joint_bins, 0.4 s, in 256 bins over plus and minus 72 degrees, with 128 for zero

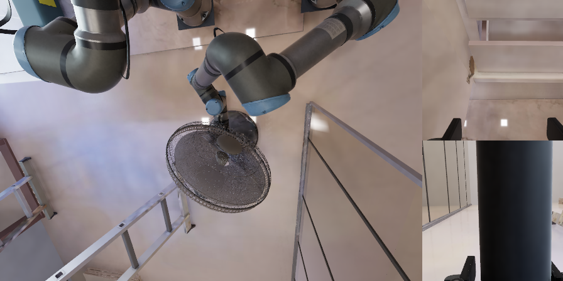R joints 211 -30 87 -57 29 -180, -681 174 138, -100 -2 3, -2 100 0, 67. L joints 72 -126 111 -100 -81 -18, 373 310 604, 47 0 -89, 2 -100 1, 87. Camera -239 6 1111, -36 22 -91, -9 -98 -20

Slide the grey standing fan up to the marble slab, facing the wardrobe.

131 125 136 123 127 128 191 128 128 128 128 128 128 254
